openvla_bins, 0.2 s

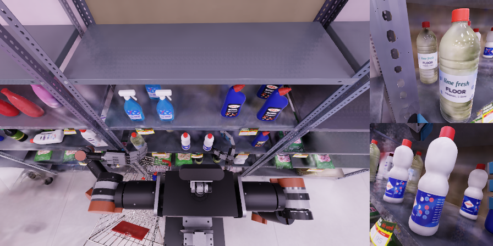R 217 151 1157, -88 -35 31, -46 52 -72, 116, tips -101 -42 147, -147 -178 139, -119 -197 137, -91 -215 134. L -399 180 1176, 5 -63 77, 93 -25 -26, 144, tips -104 36 147, -156 203 128, -127 221 126, -95 234 127. Camera 1227, -2 -50 -86

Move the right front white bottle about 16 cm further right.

115 124 129 126 118 121 214 128 128 128 128 128 128 128 128 128 128 128 128 128 128 128 128 128 128 253 128 128 128 128 128 128 128 128 128 128 128 128
